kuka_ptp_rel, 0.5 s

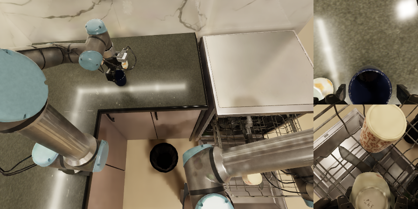R joints 17 -34 113 -158 -90 -38, 336 -671 607, -8 17 -98, 42 90 12, 63. L joints -86 -96 -124 -50 90 -81, 464 279 935, -1 0 -100, -100 -8 1, 88. Camera 33 -155 1662, 40 21 -89, 33 -94 -7

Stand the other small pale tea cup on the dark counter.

R: PTP_REL {A1 0.01, A2 -3.76, A3 0.98, A4 2.78, A5 0.00, A6 0.01}
R: GRIP(22.1)
L: PTP_REL {A1 0.00, A2 1.79, A3 1.51, A4 -3.30, A5 0.00, A6 0.00}
